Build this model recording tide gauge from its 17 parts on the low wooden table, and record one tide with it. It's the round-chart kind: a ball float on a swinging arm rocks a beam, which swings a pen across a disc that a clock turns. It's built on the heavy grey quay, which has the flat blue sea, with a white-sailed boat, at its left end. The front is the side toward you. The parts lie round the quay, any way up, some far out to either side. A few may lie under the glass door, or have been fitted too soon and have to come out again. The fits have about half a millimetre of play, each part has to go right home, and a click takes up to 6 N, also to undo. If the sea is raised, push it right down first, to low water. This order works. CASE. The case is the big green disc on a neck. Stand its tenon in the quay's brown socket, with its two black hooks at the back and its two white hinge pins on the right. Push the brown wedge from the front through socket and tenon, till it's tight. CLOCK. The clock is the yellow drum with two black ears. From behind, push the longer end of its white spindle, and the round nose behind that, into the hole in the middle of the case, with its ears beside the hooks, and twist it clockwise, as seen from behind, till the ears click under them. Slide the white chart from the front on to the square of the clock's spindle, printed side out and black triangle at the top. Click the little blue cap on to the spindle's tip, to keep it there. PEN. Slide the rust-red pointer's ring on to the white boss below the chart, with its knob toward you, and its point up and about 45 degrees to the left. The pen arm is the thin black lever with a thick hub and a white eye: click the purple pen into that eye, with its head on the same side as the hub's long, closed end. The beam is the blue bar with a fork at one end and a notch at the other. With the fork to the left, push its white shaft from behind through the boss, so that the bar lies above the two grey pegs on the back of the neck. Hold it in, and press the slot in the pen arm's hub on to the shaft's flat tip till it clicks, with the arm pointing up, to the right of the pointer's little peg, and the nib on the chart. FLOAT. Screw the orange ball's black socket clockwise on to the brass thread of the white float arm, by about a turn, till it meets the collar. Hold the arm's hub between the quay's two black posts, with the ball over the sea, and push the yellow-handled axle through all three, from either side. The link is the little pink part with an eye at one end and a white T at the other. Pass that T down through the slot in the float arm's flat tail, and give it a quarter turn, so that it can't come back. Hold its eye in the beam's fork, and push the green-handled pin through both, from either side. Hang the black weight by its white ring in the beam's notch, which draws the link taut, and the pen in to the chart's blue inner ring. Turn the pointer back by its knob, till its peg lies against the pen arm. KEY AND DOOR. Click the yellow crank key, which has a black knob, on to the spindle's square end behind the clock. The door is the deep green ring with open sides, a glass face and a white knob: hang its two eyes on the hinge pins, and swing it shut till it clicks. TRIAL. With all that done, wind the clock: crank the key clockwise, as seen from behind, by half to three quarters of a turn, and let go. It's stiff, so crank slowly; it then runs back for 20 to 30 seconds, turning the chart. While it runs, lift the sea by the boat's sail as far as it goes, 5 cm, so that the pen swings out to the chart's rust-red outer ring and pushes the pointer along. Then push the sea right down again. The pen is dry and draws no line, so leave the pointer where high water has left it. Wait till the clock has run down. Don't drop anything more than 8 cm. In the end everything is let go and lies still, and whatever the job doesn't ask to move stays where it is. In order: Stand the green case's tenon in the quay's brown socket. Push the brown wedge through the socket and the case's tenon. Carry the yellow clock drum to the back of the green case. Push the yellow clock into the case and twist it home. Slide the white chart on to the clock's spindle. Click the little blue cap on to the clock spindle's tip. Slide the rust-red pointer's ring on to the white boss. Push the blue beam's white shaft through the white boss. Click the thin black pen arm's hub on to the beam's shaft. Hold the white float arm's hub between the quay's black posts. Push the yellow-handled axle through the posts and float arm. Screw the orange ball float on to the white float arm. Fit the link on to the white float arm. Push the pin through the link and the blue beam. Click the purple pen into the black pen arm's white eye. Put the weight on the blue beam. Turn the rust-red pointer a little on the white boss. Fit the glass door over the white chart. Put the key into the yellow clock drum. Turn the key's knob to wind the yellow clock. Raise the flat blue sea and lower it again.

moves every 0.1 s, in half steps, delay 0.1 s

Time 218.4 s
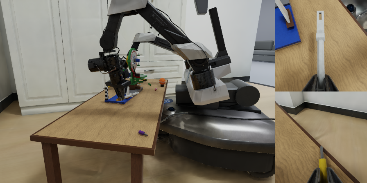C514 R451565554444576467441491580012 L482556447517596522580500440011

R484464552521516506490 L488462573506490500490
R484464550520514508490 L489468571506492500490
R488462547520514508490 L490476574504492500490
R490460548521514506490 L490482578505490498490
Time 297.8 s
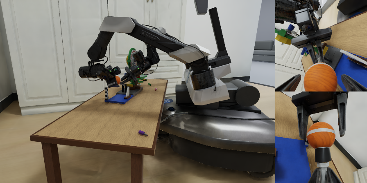C514 R474550503419549470442436550011 L471544492531541586540576449067

L500502500471460417500
L500500500472460418500
L500500500471458415500
L500500500471458415500
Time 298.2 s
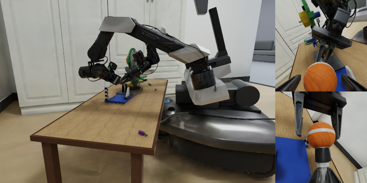C514 R474550503419549470442436550011 L471544492530542586587525457067

L500500500471460417500
L500500500471460417500
L500500500484478453500
L500500500497494490500
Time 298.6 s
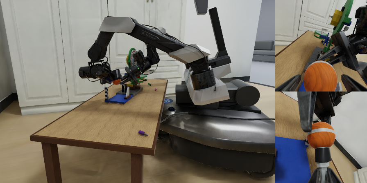C514 R474550503419549470442436550011 L472544492530542586592464485067

hold
hold
hold
hold
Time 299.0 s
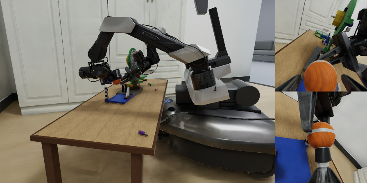C514 R474550503419549470442436550011 L472544492530542586592462486067

hold
hold
hold
L500500500500500500477
L500500500500500500477
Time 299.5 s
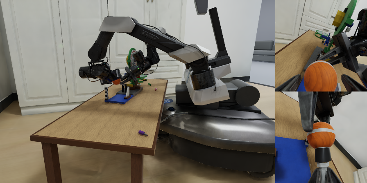C514 R474550503419549470442436550011 L472544492530541586592462486062

L500500500500500500487
L500500500500500500495
L500500500500500500495
L500500500500500500495
L500500500500500500505
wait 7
L501500503504508512500
L502500505507514526500
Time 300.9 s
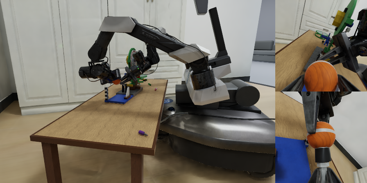C514 R474550503419549469442436550011 L471544492530542586592464485050

L500500504510516530500
L501500503511516532500
L501502503512514530500
L501502503509514532500
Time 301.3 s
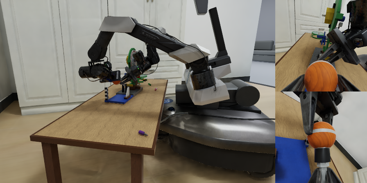C514 R474550503419549469442436550011 L471544492530542586595485474050

L501502503509516532500
L499502502510516534500
L499502504511516532500
L499500504511516532500
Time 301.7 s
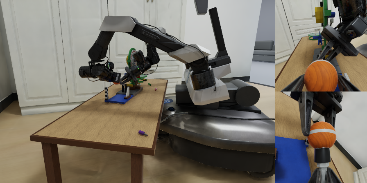C514 R474550503419550469442436550011 L471544492529542586593507465050

L501500503511516532500
L501500503511516532500
L500500504510516534500
L500500504512516535500
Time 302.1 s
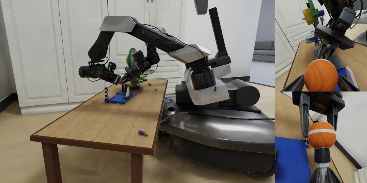C514 R474550503419549469442436550011 L471544492529542586585529457050

L500498504513518533500
L502498505511518532500
L502500505512516530500
L502498505512516530500
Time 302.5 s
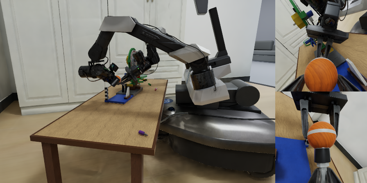C514 R474550503419549469442436551011 L470544492528543586571551452050

L504498506508510518500
L504496506504504506500
L505496504
L507496505
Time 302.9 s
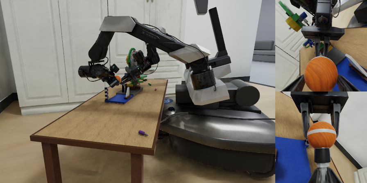C514 R474550503419550469442436550011 L470545492527543586563560450049

L505496504
L505496504
L505498504
L505498504
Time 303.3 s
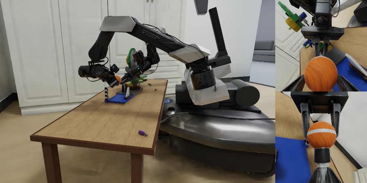C514 R474550503419550469442436550011 L470545492527543586562561450049

L505498504
L505498504
L505498504
L505498504
L505498504
L503498503
L503498503
L503498503
L503498503
L503498503
L503498503
L503498503
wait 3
L500500500497500501500
L497500497497498503500
L497500497497498503514
L496500499497500503514
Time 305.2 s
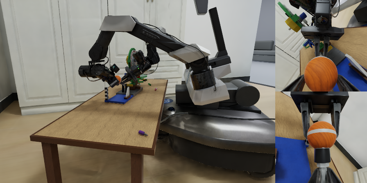C514 R474550503419550469442436550011 L471544492528542586562561451051

L490506494497498503509
L480512486496496505500
L479514483493496506500
L479512483493496506500
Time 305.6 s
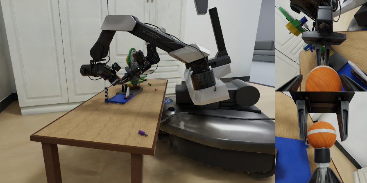C514 R474550503419550470442436550011 L472542494530541586562561450062

L486510486497496503500
L491508490
L490498481
L490490472
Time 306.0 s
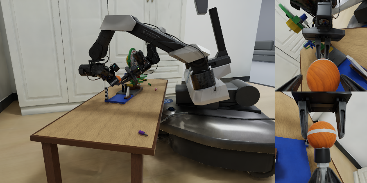C514 R474550503419550470442436550011 L470543492528542586561561450062

L488486470
L491490479
L493492484
L494494487
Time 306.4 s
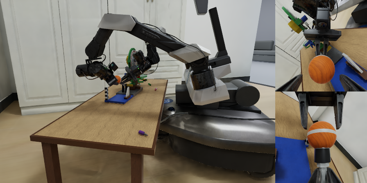C514 R474550503419550470442436550011 L469542488527543586561561450062

L495494485
L495494485
L495492485
L493492486
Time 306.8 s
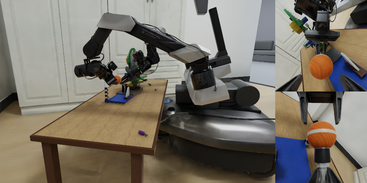C514 R474550503419550470442436550011 L468540485527543586561561450062

L496494490
L498498495
hold
hold
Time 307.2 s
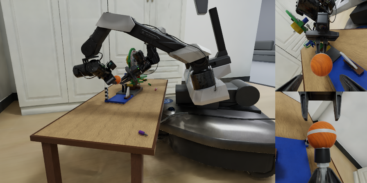C514 R474550503419550470442436550011 L467540484527543586561561450062

hold
R501506498509500493490
R501510496518500488490
R505516493522496487490
R507518494524494488490
R506522496524494488490
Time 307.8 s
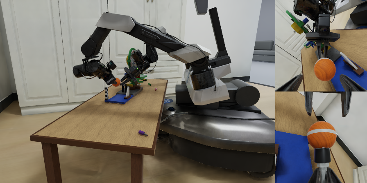C514 R474552503422558475438435543011 L467540483527543586561561450062

R506524496525494491490
R505524498525494491490
R505524498525492491490
R503518497516494493490
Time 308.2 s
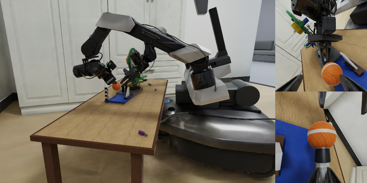C514 R474555502426565482433432530011 L467540483527543586561561450062

R504518500516494493490
R506520502521494491490
R504518501517494494490
R506520502517494494490
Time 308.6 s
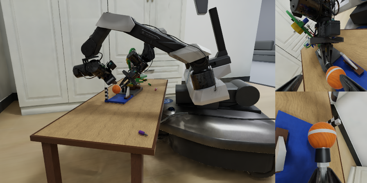C514 R474557502429570488429432521011 L467540483527543586561561450062

R507522505521494491490
R506520502518494492490
R506516502511496494490
R506512502506498496490
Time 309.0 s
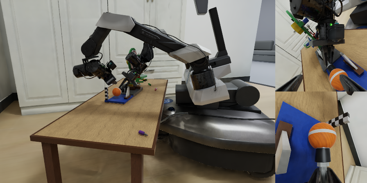C514 R474559502432573493427433513011 L467540483527543586561561450062

R506508502
R506508502
R506508502
R506508502
R506506502
R504506501
R504506501
